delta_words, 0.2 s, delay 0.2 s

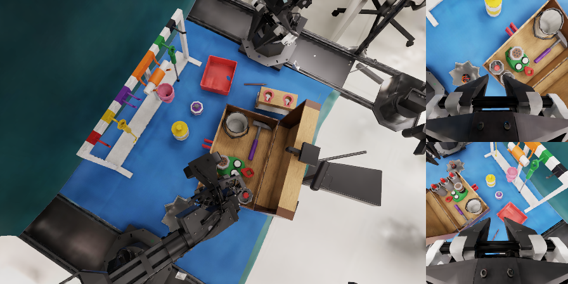R 120 610 456, -61 71 -36, -52 -1 86, 29. L 1 722 59, -17 93 34, 88 -1 47, 31. Camera 891, 0 97 25, 100 0 0

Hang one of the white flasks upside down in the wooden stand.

R right 0 tipaway 0 open 1 L right 9 down 25 near 6 tipnear 2 cw 2 tipright 1 open 1
